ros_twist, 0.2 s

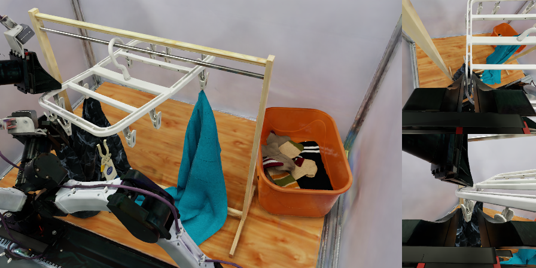R 139 201 394, 87 36 33, 37 -93 4, 43. L 214 236 444, 85 -38 -36, -33 -92 20, 18. Camera -314 -383 962, 66 26 -70, 36 -93 0

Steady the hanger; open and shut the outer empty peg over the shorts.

right_twist: {linear: {x: -0.001, y: 0.003, z: 0.000}, angular: {x: -0.02, y: 0.00, z: 0.00}}
right_gripper: {position: 0.043}
left_twist: {linear: {x: 0.000, y: 0.000, z: 0.000}, angular: {x: 0.00, y: 0.00, z: 0.00}}
left_gripper: {position: 0.011}
